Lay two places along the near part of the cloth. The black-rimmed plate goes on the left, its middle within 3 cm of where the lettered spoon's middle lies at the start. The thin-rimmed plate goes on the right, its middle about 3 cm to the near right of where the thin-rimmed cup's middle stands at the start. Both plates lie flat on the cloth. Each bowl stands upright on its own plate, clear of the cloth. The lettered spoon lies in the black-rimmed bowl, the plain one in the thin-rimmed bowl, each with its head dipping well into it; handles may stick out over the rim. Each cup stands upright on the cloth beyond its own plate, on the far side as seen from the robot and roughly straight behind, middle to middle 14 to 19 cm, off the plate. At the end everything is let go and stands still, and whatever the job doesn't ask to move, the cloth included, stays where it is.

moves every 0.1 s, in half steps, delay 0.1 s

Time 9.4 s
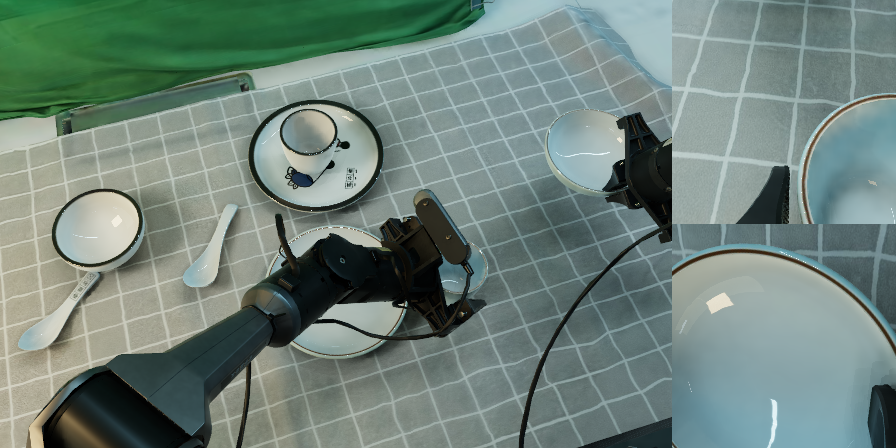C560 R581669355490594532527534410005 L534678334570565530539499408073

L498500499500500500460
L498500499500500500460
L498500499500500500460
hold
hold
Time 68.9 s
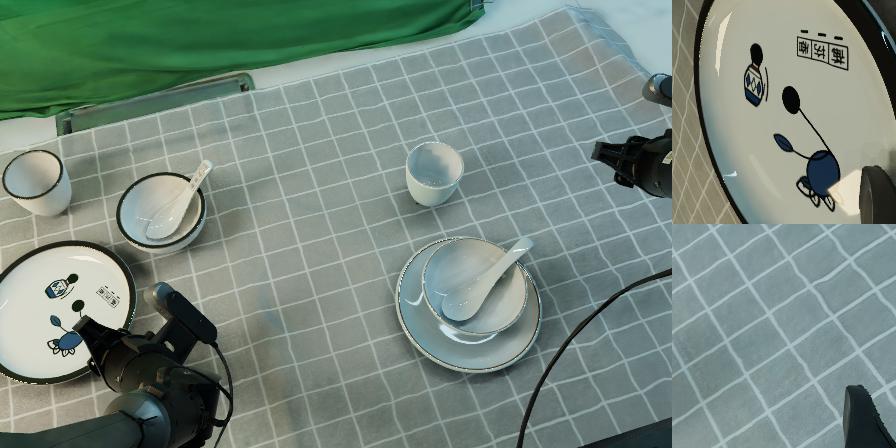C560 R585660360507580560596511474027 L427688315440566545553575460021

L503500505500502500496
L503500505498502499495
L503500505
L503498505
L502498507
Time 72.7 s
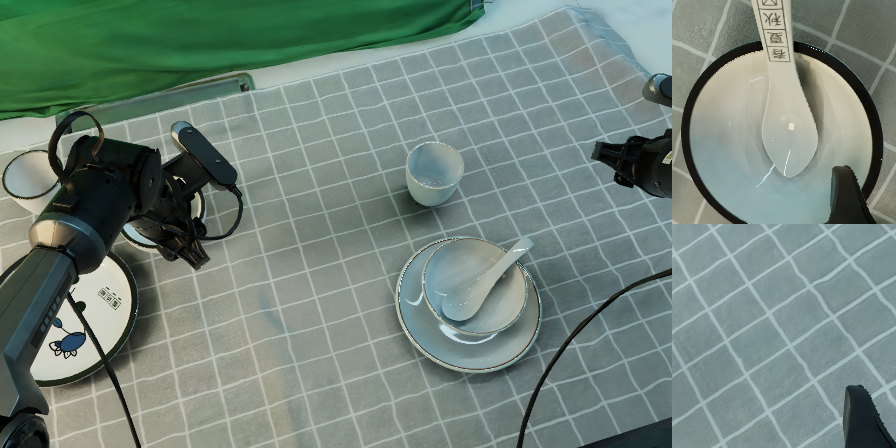C560 R585660360507580560596511474027 L450673346499596527564521426036

L498560516
L495538511
L494526507
L495520503
L494518500
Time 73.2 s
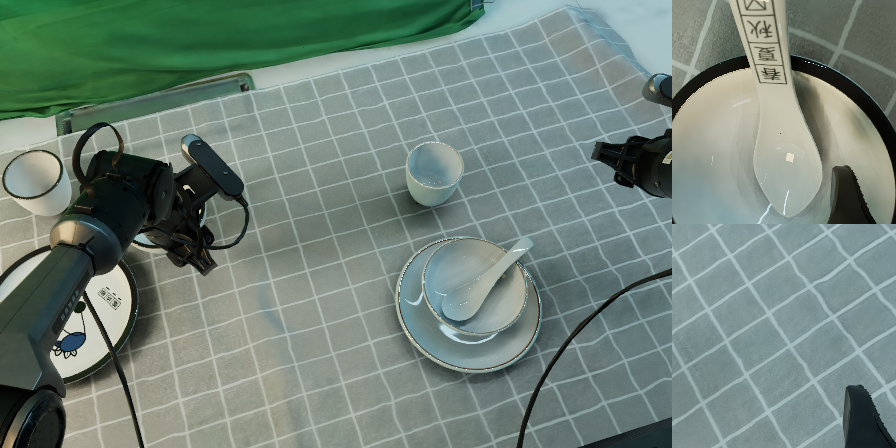C560 R585660360507580560596511474027 L450680348500596528564521426036

L494518500
L496514501
L498510499498500501464
L498504499498500501464
L500500500500500500479
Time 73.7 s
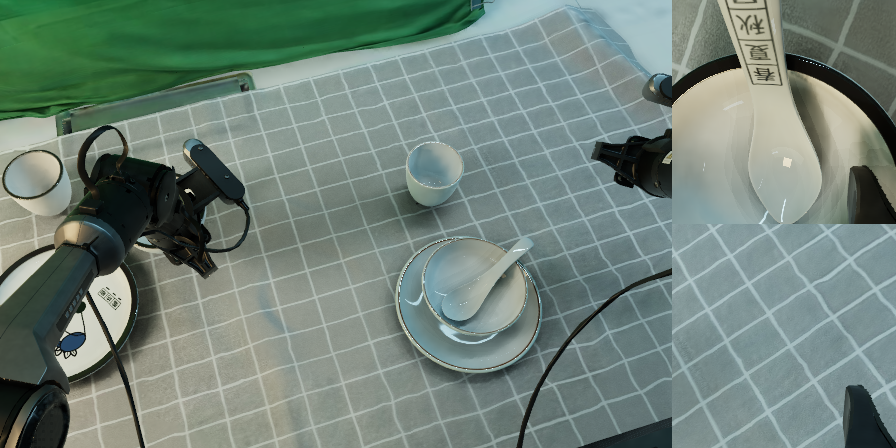C560 R585660360507580560596511474027 L450682348499596527564521426015

L500498500500498500492
L500498500500500500492
L500498500500500500492
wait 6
L498482499
L498464499500498500492
L477442479500482500492
L457422461502466499492
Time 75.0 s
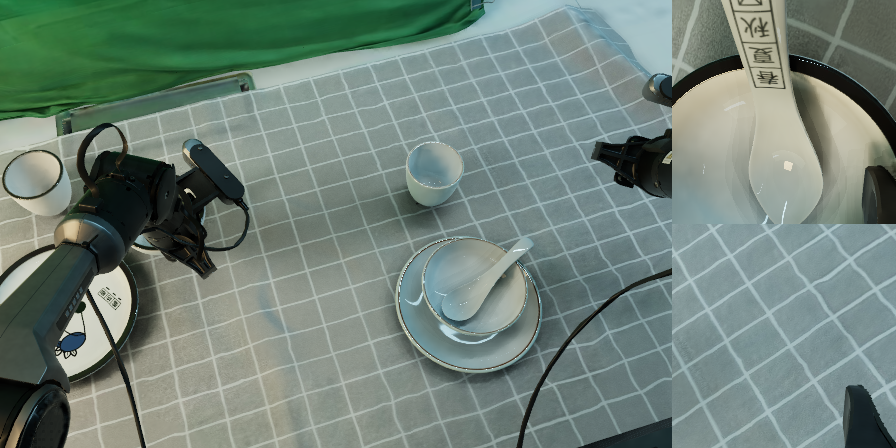C560 R585660360507580560596511474027 L449681347498597524564520426009

L427422434504448499492
L407436417504438499492
L397466406502432499492
L398488404502430499492
L420514427504442499492
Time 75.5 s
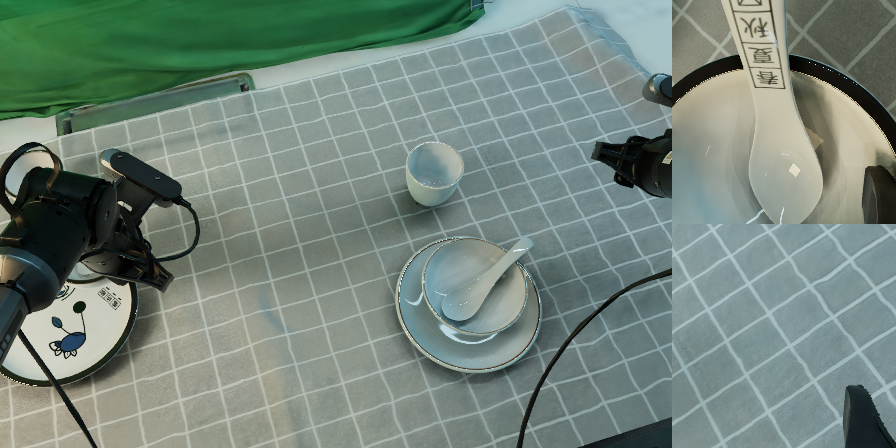C560 R585660360507580560596511474027 L434671333489597522586520454009

L443532451506456500492
L470538481508474500492
L486536496509486498492
L494526507509494498492
L498522508506498500492
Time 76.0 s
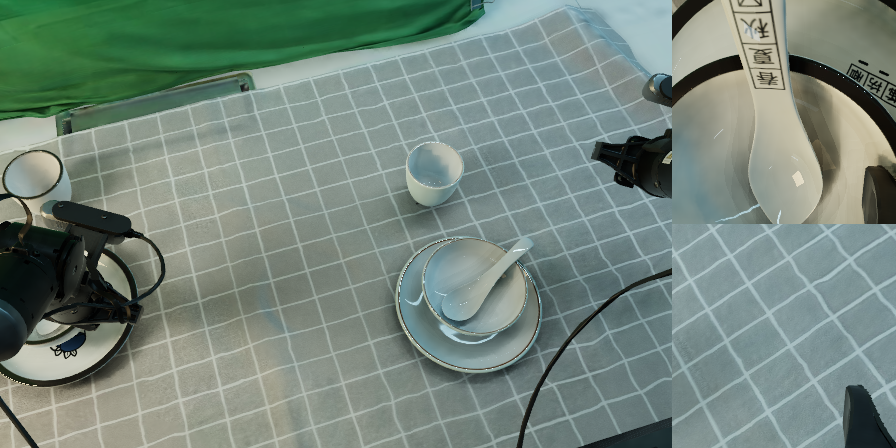C560 R585660360507580560596511474027 L424678323483597518595521477009

L498516506
L499508504
L499502504
L499500504
L499500504
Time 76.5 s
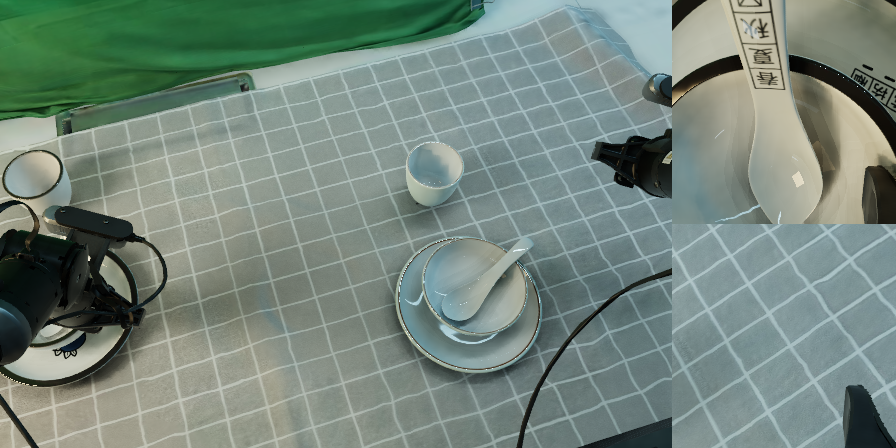C560 R585660360507580560596511474027 L424680323483597519595521477009

L501500504
hold
hold
hold
hold
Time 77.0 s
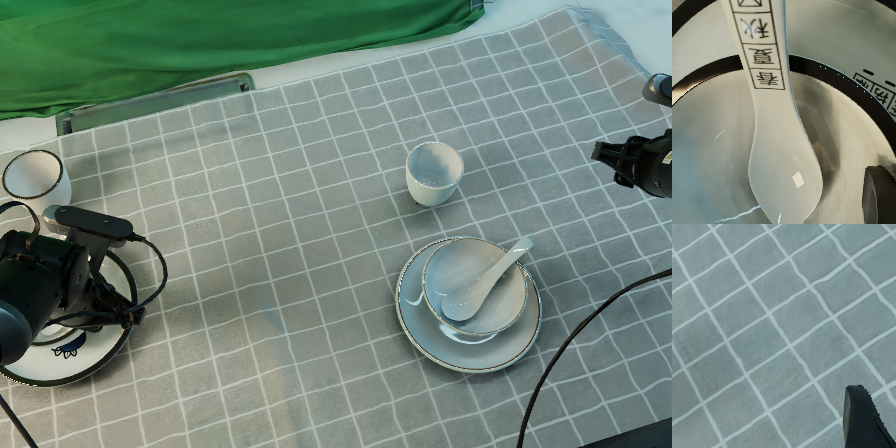C560 R585660360507580560596511474027 L424680324483596520595521478009

L503482497500500500518
L506466491500500500518
L522430516517500492514
L538400542533500486500
L564386584548502478500
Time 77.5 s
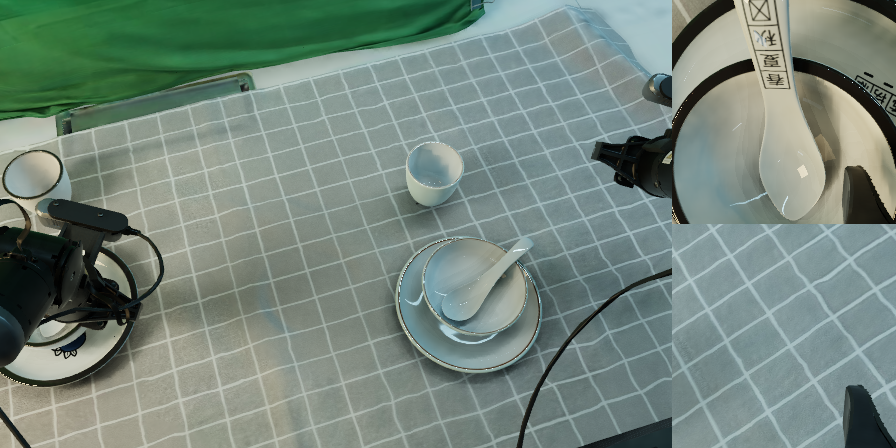C560 R585660360507580560596511474027 L425672326484595527596521480026

L583384614557504472500
L590388632561504467500
L591392637559502466500
L576416616548500468500
L562442592537500471500
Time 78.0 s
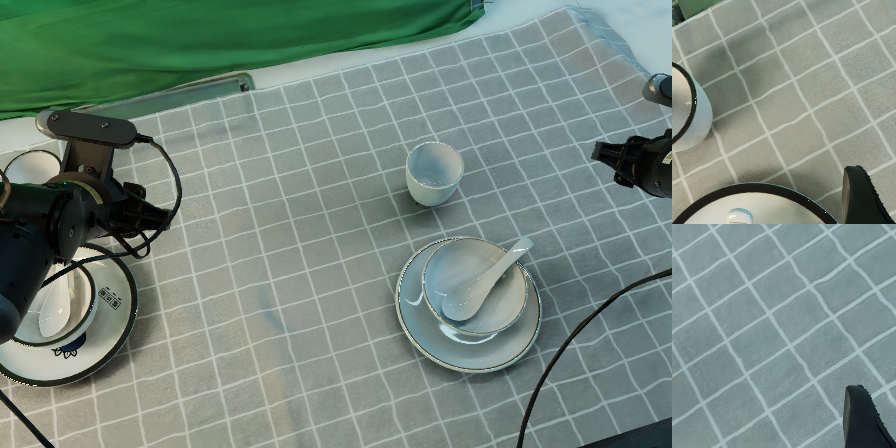C560 R585660360507580560596511474027 L441650351502578563598510484026

L540470552522500481500
L524486525509500490500
L514496510
L509498505
L508498502
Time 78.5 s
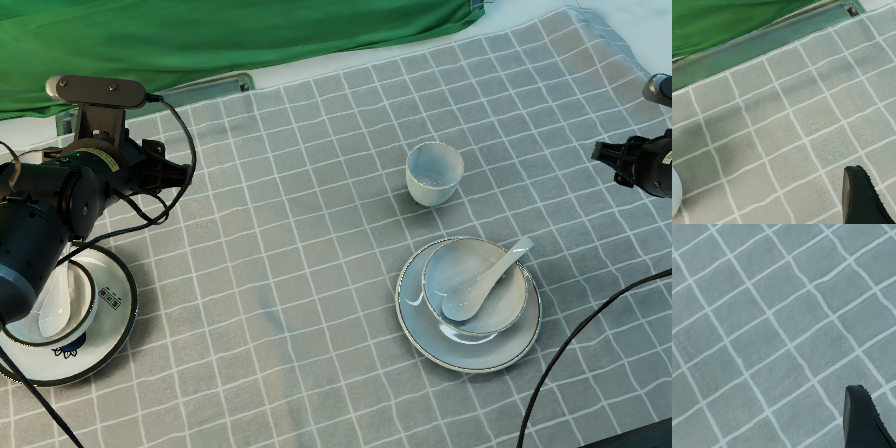C560 R585660360507580560596511474027 L444647358507572569599505486026

L508498502
L508500502
L506502502
hold
hold
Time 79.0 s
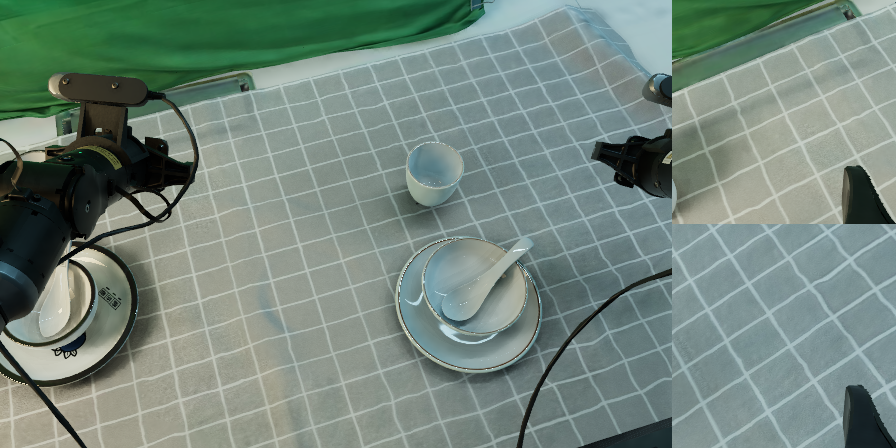C560 R585660360507580560596511474027 L445647358507572569599504485026

hold
hold
hold
hold
hold
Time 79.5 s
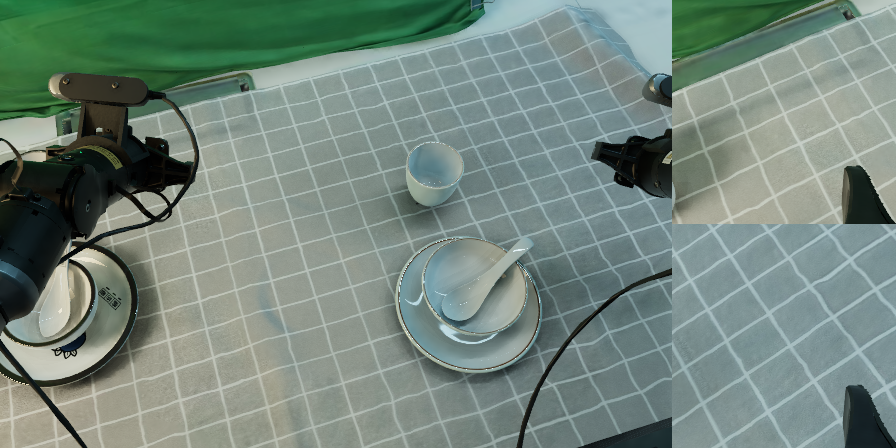C560 R585660360507580560596511474027 L445647358508572569599504485026

hold
hold
hold
hold
hold
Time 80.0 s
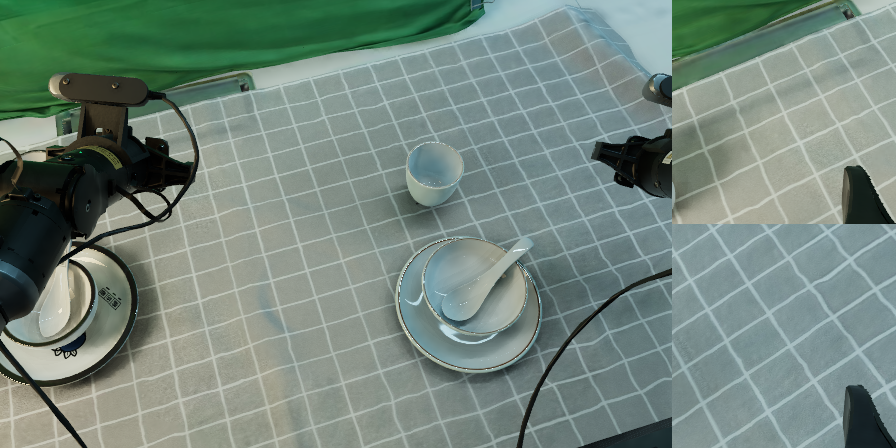C560 R585660360507580560596511474027 L445647358508572569599504485026

hold
hold
hold
hold
hold
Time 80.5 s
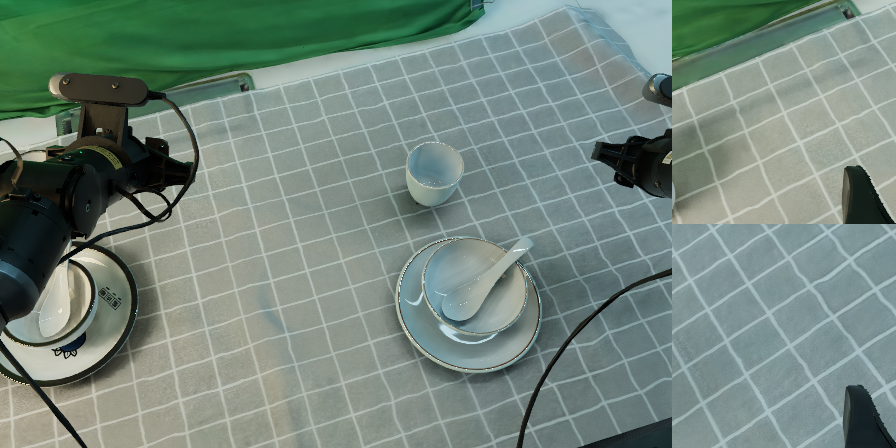C560 R585660360507580560596511474027 L445647358508572569599504485026

done
